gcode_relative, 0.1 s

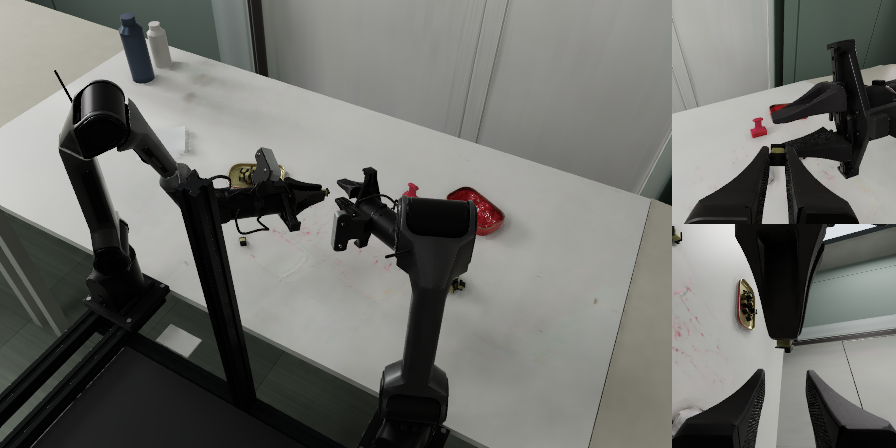R 323 -4 155, 43 89 -17, 27 5 96, 34. L 290 37 163, 76 -63 -16, -64 -77 -1, 13. Camera -400 -388 925, 60 33 -72, 49 -87 0

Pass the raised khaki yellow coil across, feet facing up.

T1 G91 G1 X0.0 Y0.0 Z0.0 A0.0 B0.0 C0.0 S33.8
T2 G91 G1 X0.0 Y0.0 Z0.0 A-2.6 B2.5 C0.6 S6.1
